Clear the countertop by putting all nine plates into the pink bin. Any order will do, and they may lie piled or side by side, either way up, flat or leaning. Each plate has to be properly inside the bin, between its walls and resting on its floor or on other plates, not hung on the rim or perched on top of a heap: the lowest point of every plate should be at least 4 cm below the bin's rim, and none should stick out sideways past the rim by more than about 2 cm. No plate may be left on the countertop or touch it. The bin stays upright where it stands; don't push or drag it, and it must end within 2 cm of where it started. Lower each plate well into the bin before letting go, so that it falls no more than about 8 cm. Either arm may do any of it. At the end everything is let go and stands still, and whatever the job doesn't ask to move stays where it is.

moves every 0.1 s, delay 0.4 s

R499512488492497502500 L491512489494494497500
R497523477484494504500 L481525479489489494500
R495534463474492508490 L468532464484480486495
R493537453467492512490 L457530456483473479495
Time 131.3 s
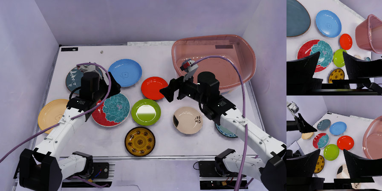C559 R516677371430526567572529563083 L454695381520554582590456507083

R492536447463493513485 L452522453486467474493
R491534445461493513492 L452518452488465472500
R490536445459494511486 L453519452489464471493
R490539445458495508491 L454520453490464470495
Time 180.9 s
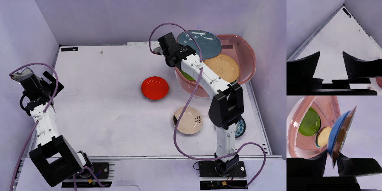C559 R551680414545555570528417548029 L383693379466555576575467557082

R561545505497521507490
R548552506492517513490
R532550504490513515490
R519541503490509517490
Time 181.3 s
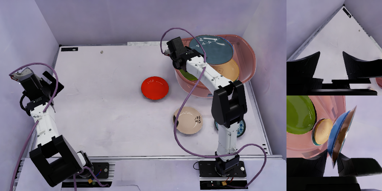C559 R568689414559553561533415542029 L383693379466555576575467557082

R509524503494506514490
R503515504497504512490
R500513503497502510532
R499516503496500509532
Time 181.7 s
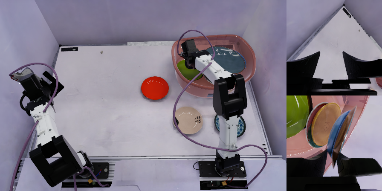C559 R585706414566561544546421541029 L383693379466555576575467557082

R497518499494499509530
R495522494491498509500
R489512484491499507500
R483502474491500505500
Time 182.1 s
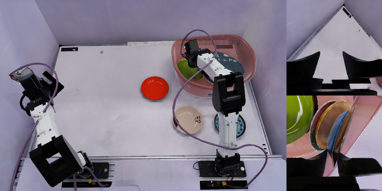C559 R586712415562568538554427542044 L383693379466555576575467557082

R474482471492497505500
R467464471494494505500
R457440472495487506496
R451421475498481508500
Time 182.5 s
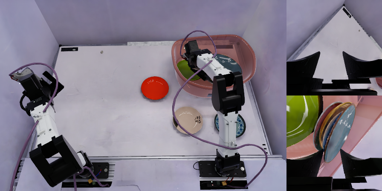C559 R586715414560571536556430545060 L383693379466555576575467557082

R446414475501478508493
R441418471501476507500
R437442463498474504494
R436464459495473501500
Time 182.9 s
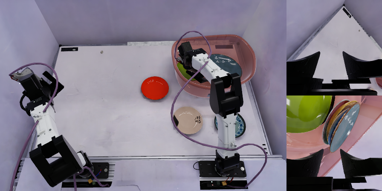C559 R577708408559573535553433552058 L383693379466555576575467557082

R432488460497472500495
R429503464501472501500
R434524468503471502495
R437535475506472503500
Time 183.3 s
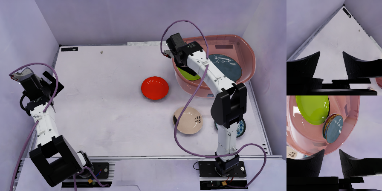C559 R558685402546571553543430557051 L383693379466555576575467557082

R442545479507472505494
R441548483507472507500
R442558485505472507500
R441566485503471506500
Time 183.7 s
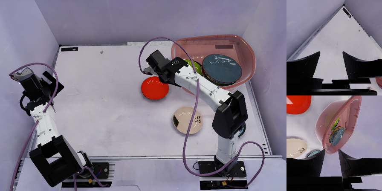C559 R536688390531571564523429567046 L383693379466555576575467557082

R444561485502472506500
R449558486500474505500
R460546489498480504500
R470535492497484503500
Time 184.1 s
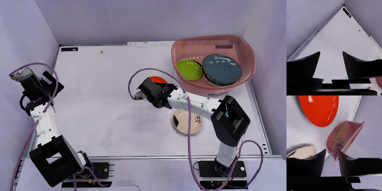C559 R523708382516568572504427568041 L383693379466555576575467557082

R479506501501492505500
R485486508505497507500
R489485507504498506500
R491487505502498505500
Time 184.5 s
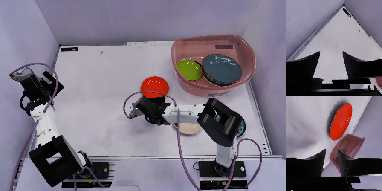C559 R513724377502566575491426566041 L383693379466555576575467557082

R491490502501497504500
R491491501500497504500
R491491501500497503500
R492492501499497503500
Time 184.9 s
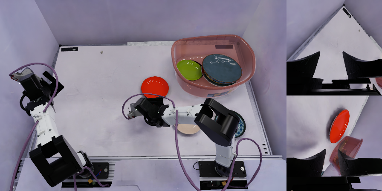C559 R511724378498563577492423563041 L383693379466555576575467557082

R491492501499497503500
R491492501499497503500
R491492501499497504500
R491492501499497504500
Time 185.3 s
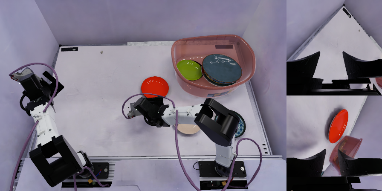C559 R511724378499562578492422562041 L383693379466555576575467557082

R491492501499496504500
R491492501499496504500
R491492500499496504500
R489506501498495504500
R488521502497493504500
R484526512497492504500
R481532519495491503500
R483530528495492503493
R483520536496493504493
R481510536498493505491
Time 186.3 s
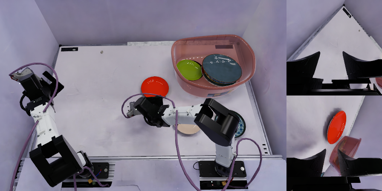C559 R509724379497561580494420560041 L383693379466555576575467557082

R480507532498493505495
R484509519497493504500
R487510509496494502500
R490507503496494502470
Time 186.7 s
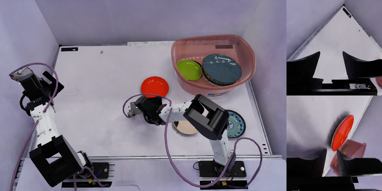C559 R509733386497563578492422562034 L383693379466555576575467557082

R492505502496495502470
R493504501496496502483
R495504499496497501495
R497487500497499501495
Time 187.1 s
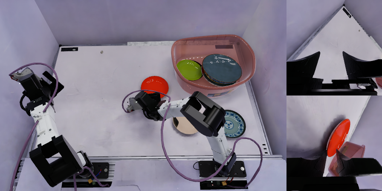C559 R507733392495561579493421561024 L383693379466555576575467557082

R498471501499502500495
R494444502501504501495
R490419502504505503495
R488396503505507505495
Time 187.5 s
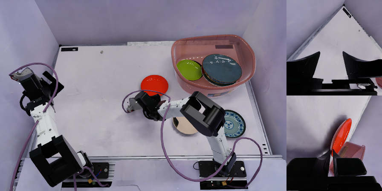C559 R508734391496562579492421561006 L383693379466555576575467557082

R489386502505508505495
R503394503503511502495
R520406504500513500495
R546427505498517498495
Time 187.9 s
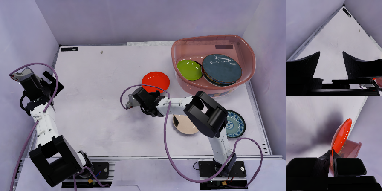C559 R508722393502561579493421561006 L383693379466555576575467557082

R564439508497520499495
R584463513496523499495
R592477515496525500495
R592491513497524501495
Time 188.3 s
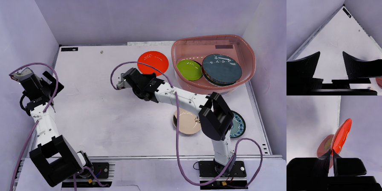C559 R504690397506554584504416553006 L383693379466555576575467557082

R588500511497523502495
R577507511498520504495
R567512511499518504495
R546510509500513504495
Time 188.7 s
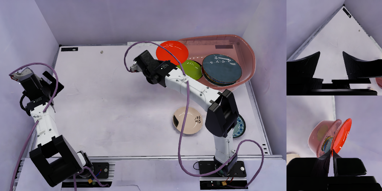C559 R526680403528555579515416553006 L383693379466555576575467557082

R529508508501508505495
R509507505499502505495
R498509502497498504495
R496509500496497504495
